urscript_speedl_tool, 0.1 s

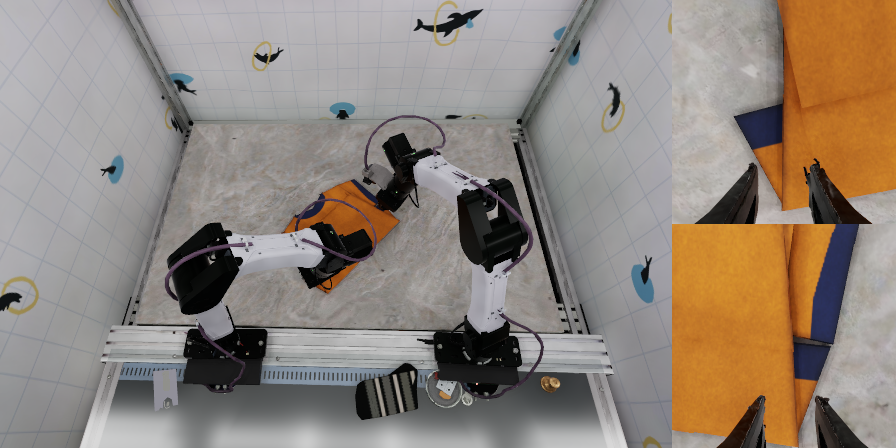R 107 884 568, -27 95 19, 59 1 81, 26. L -79 885 365, -20 94 27, 85 3 53, 27. Camera 949, -3 87 49, 100 3 0

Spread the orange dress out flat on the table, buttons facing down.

speedl(in_tool([-0.007, 0.000, 0.036, 0.00, 0.00, 0.00]), a=5) # right
rq_move(184) # right
speedl(in_tool([-0.012, 0.003, 0.033, 0.00, 0.00, 0.00]), a=5) # left
rq_move(183) # left
